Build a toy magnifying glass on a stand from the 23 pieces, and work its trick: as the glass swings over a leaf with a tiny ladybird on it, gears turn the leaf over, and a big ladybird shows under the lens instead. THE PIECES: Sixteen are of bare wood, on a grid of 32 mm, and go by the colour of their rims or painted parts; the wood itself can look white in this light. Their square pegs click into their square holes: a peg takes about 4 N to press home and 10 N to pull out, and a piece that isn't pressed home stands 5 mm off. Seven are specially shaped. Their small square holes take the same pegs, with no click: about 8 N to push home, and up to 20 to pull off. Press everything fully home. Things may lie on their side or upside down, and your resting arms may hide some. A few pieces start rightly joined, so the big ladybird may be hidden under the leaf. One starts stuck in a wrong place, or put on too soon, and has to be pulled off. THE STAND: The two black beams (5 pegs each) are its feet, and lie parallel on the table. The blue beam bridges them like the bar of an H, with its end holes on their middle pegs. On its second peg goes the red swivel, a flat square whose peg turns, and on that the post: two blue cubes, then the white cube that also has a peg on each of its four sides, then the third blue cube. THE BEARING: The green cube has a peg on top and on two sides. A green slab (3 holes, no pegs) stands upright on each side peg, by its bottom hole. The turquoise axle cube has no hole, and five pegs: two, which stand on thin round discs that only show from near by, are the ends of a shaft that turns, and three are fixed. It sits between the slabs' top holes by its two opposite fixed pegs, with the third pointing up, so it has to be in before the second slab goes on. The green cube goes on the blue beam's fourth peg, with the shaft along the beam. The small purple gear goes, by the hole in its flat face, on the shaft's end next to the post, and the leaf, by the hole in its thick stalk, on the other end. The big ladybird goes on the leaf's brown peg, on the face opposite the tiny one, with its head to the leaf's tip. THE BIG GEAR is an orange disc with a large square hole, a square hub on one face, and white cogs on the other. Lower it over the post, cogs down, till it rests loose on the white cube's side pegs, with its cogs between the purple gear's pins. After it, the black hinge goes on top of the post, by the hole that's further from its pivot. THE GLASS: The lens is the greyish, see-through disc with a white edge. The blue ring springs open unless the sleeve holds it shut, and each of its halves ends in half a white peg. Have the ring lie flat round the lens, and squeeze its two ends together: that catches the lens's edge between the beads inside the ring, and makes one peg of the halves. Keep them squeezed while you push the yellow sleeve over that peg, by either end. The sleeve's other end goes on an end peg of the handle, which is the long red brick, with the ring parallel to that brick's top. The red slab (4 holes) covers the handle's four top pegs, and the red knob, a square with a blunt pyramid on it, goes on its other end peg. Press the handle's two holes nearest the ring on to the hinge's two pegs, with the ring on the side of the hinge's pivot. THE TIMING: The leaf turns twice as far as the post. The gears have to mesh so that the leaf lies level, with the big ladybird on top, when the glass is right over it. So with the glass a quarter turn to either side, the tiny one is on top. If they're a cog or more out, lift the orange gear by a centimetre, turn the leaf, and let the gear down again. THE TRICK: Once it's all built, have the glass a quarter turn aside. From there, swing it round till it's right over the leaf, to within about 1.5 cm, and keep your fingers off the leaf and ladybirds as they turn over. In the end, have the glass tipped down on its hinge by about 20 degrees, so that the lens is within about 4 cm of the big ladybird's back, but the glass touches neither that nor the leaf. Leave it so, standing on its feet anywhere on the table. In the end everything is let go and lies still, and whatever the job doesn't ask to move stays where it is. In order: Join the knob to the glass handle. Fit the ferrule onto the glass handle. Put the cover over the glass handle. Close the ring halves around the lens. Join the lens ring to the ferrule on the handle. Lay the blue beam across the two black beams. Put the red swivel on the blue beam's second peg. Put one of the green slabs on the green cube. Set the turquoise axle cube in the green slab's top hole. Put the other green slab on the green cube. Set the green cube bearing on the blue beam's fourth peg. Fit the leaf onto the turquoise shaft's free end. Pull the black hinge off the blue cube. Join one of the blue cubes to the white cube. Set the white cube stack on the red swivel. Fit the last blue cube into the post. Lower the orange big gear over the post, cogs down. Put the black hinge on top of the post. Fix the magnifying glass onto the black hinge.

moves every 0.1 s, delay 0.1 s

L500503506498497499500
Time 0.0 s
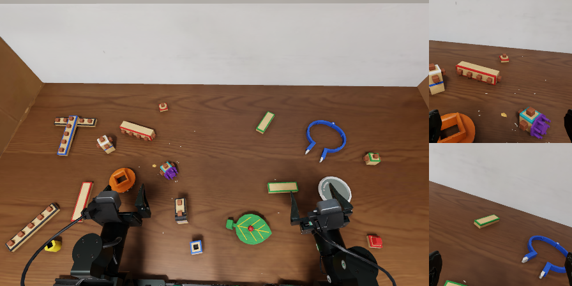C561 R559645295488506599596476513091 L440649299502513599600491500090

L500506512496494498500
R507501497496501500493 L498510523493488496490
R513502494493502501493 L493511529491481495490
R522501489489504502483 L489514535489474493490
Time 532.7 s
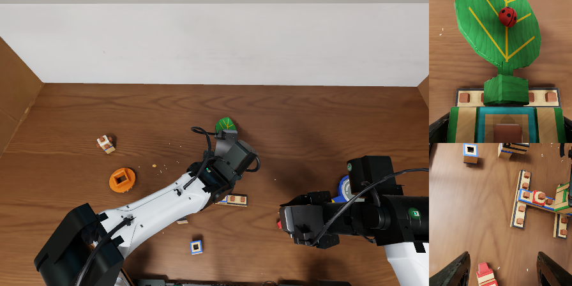C561 R537636275438577516493474596048 L505660326506571570599502489064

L504488505504499496490
L504488505504500496490
L504488505504499496490
L504488504504500496490
L504488504504500496490
L504488504503499496490
L504488504503500496490
L504488504504500496490
L504488504504500496490
L504488504503500496490
L508479507506499493490
L512469510508499490490
L511470510508499490490
L510471509508499491490
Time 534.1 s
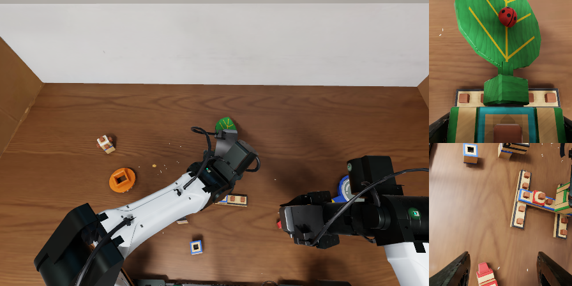C561 R537636275438577516493474596048 L505660326506571570599502489064

L508475507506499493490
L506479506505499494490
L504482505504499495490
L504484504504499496490
L503487503503499497490
L501490503502499498490
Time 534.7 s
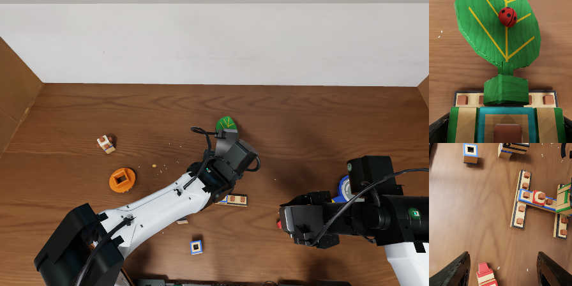C561 R537636275438577516493474596048 L506660326507570571599501489064

L502490503502500498490
L503489504503500497490
L504488504503500497490
L504488504503500497490
L504488504503500497490
L504488504503500497490
L504488504503500496490
L504488504503500497490
L504488504503500497490
L504488504503500497490
L504488504503500497490
L504488504503500497490
L504488504503500497490
L504488503503500497490
L504486504503500497490
L504483505503500498490
L504486505503500497490
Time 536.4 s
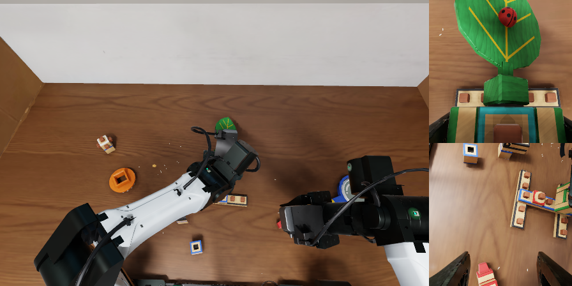C561 R537636275438577516493474596048 L505660326506571570599502489064

L502491503503500497490
L501495502502500498490
L500495501
L500496500
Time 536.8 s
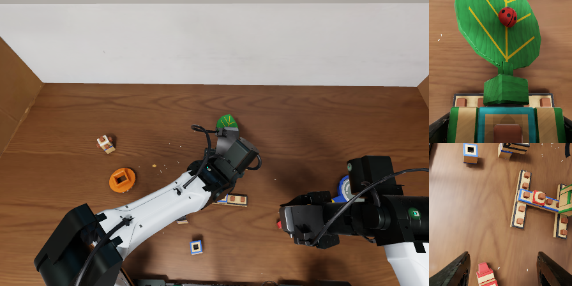C561 R537636275438577516493474596048 L506658327507570571599500489064

L500496500
L500496500
L500496500
L500496500
L500496500
L500497499
L499497499
L499497499
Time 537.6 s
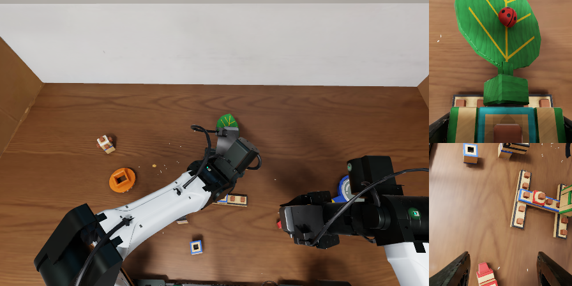C561 R537636275438577516493474596048 L507658327508569572599500489064

L499498499
L499498499
L499498499
L499498499
L499498499
L499499499
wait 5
L499501498
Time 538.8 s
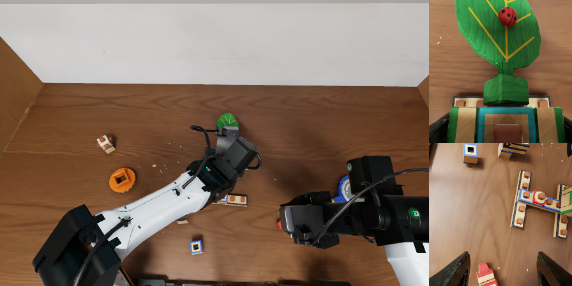C561 R537636275438577516493474596048 L507657327508569572599499489064

L499502498
L499502498
L499503498
L499503499
L492495503502499501490
L485486507505497502490
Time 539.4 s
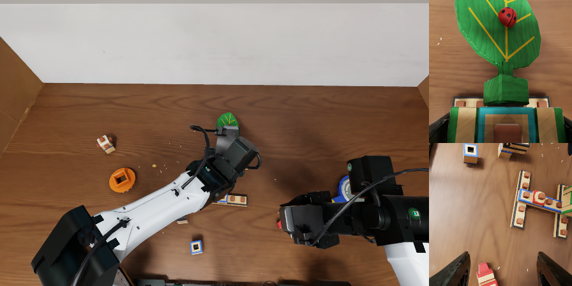C561 R537636275438577516493474596048 L507656327509568573599499489064

L485488507505497502490
L488495505503497502490
L494508500500499503490
L498516498498499503490
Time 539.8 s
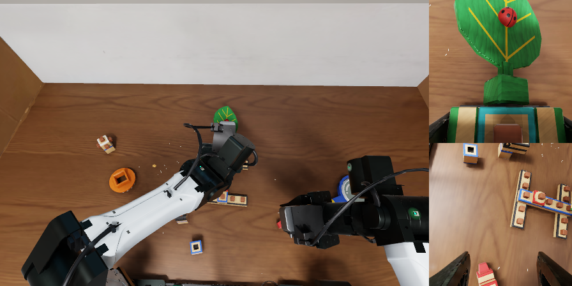C561 R537636275438577516493474596048 L505652329509565576600498490064

L500517497497500502490
L501517498497500502490
L502520497496500502490
L503522496496500502490
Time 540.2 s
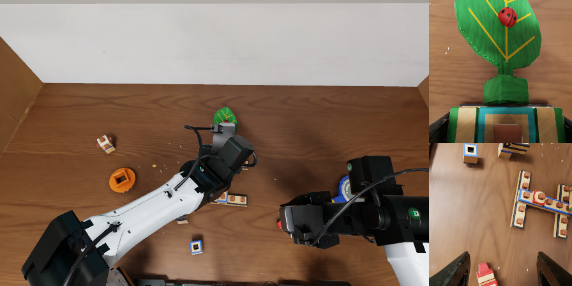C561 R537636275438577516493474596048 L505653329509565576599498490064

L503523496495500502490
L502523497495500503490
L502524497495500503490
L502524497495500503490
